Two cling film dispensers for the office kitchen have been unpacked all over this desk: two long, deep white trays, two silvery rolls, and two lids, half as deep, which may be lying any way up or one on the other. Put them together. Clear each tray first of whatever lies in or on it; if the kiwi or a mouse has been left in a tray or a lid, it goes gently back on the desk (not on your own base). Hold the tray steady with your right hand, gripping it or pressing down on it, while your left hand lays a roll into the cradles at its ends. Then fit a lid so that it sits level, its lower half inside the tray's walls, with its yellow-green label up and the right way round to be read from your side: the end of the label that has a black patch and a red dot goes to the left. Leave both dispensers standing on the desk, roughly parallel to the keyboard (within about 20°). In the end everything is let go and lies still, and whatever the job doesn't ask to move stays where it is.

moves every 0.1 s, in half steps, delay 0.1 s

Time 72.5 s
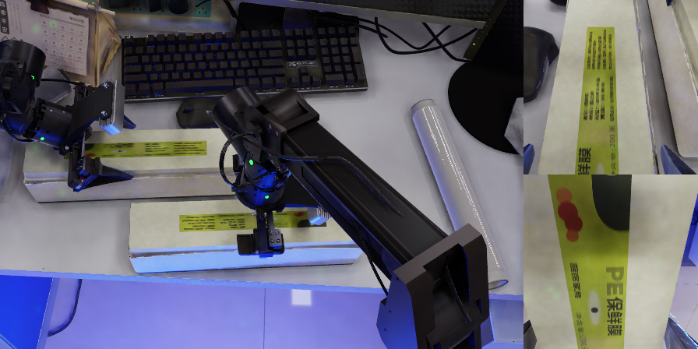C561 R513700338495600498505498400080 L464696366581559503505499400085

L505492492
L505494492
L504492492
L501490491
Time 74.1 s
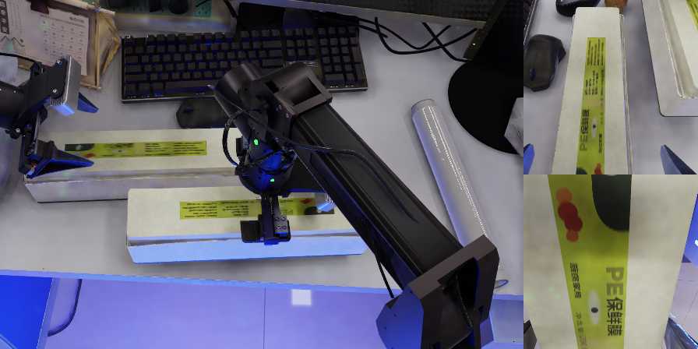C561 R513688337495600498505498400080 L453681362581559503505499400085

L505490492
L506490493
L506490493
L504490494
L504490494
L504490494
L504490494
L504490494
L503492497
L503494497
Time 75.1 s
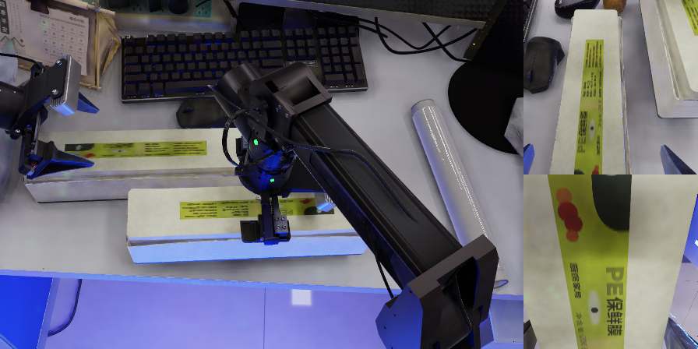C561 R513689337495600498505498400080 L453681362581559503504498400085

L503494497
L503496497
L503496497
L503496497
L503496497
L503496497
L503496497
L503496497
L503496497
R499514503 L503494497
R498528505 L501496497
R500538504
R500538504
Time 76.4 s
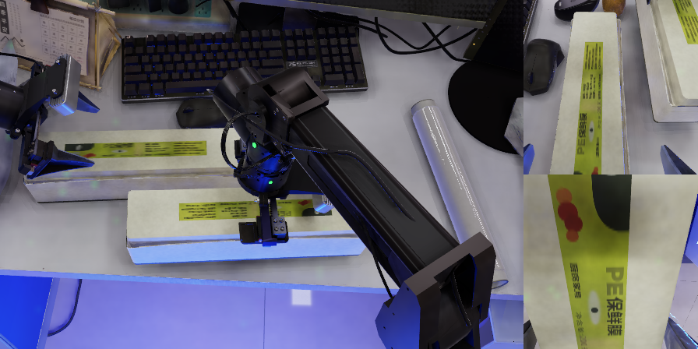C561 R513693338495600498505498400080 L453680362581558502504498400085

R500530504
R500524504
R501520504
R503518503
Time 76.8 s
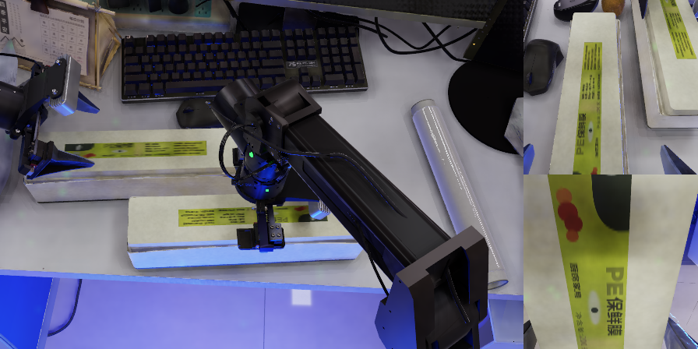C561 R512697338495600498505498400080 L453680361582558502504498400085

R503516501
R503516501
R503510501
R503506501
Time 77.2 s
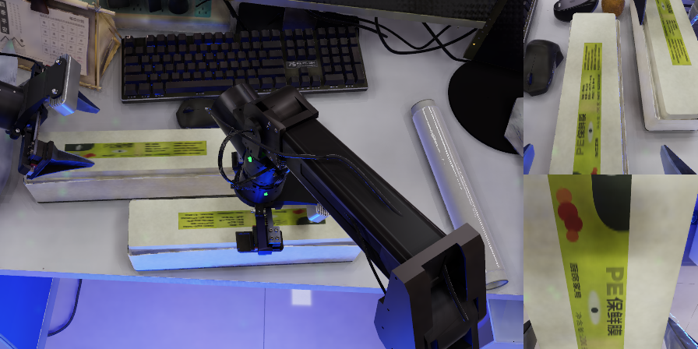C561 R512700339495600498505499400080 L453680361582558502504498400085

R502504499498498501514
R502504499497498499507
R502502499498500501506
R503504497
